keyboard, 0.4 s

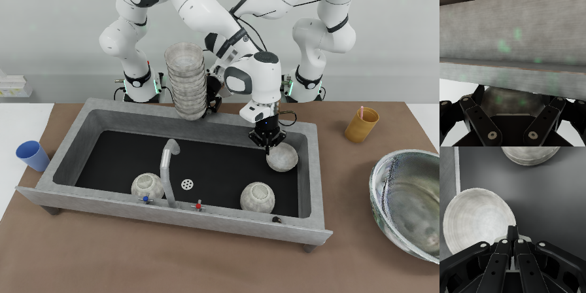R 183 812 563, 13 95 -29, -97 18 14, 2. L -90 759 697, -47 10 -88, 88 1 -47, 85. Camera 895, 1 81 58, 100 -2 0

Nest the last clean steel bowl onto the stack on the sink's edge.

R> a19 r68 s2 x2 L> x4
